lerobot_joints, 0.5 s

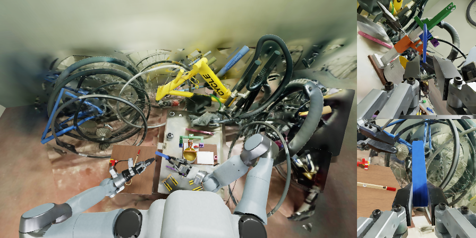R joints -154 -69 58 122 33 22 67, 328 122 173, 49 87 -7, 81 -42 42, 18. L joints 160 -5 -67 -110 -110 -21 60, 308 210 190, 56 -83 5, -54 -32 78, 17. Camera 79 34 1187, 46 3 -89, 5 -100 -1
{"right_j1.pos": -154.2, "right_j2.pos": -68.6, "right_j3.pos": 58.3, "right_j4.pos": 122.2, "right_j5.pos": 33.3, "right_j6.pos": 22.2, "right_j7.pos": 66.8, "right_grip.pos": 18, "left_j1.pos": 160.0, "left_j2.pos": -5.5, "left_j3.pos": -66.7, "left_j4.pos": -110.0, "left_j5.pos": -109.6, "left_j6.pos": -21.2, "left_j7.pos": 59.8, "left_grip.pos": 17}

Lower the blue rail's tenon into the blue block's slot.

{"right_j1.pos": -145.5, "right_j2.pos": -65.3, "right_j3.pos": 55.9, "right_j4.pos": 128.4, "right_j5.pos": 28.0, "right_j6.pos": 6.5, "right_j7.pos": 68.9, "right_grip.pos": 0, "left_j1.pos": 148.4, "left_j2.pos": -12.2, "left_j3.pos": -72.7, "left_j4.pos": -108.3, "left_j5.pos": -91.1, "left_j6.pos": -10.5, "left_j7.pos": 60.5, "left_grip.pos": 17}
